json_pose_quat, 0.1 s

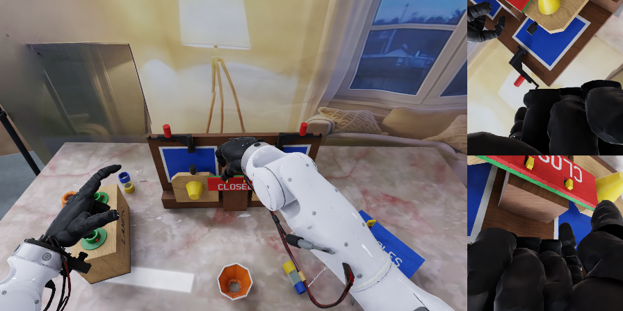R 525 30 238, -2 57 -82, -100 -3 0, 25, tips -15 -134 178, -13 -170 182, -18 -134 104, -4 -136 98, 14 -135 95. L 392 235 273, 35 -93 7, 94 35 -1, 94, tips -46 91 195, -37 213 188, 1 131 108, 14 131 99, 30 132 94. Camera 84 -9 723, 71 2 -70, 3 -100 0
{"right": {"position": [0.525, 0.030, 0.238], "rotation": [0.208, -0.685, 0.664, 0.217], "gripper": 0.025, "thumb": [-0.015, -0.134, 0.178], "index": [-0.013, -0.170, 0.182], "middle": [-0.018, -0.134, 0.104], "ring": [-0.004, -0.136, 0.098], "little": [0.014, -0.135, 0.095]}, "left": {"position": [0.392, 0.235, 0.273], "rotation": [0.600, 0.386, 0.563, -0.418], "gripper": 0.094, "thumb": [-0.046, 0.091, 0.195], "index": [-0.037, 0.213, 0.188], "middle": [0.001, 0.131, 0.108], "ring": [0.014, 0.131, 0.099], "little": [0.030, 0.132, 0.094]}}

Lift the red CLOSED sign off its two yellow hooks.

{"right": {"position": [0.533, 0.037, 0.236], "rotation": [0.198, -0.692, 0.663, 0.203]}}
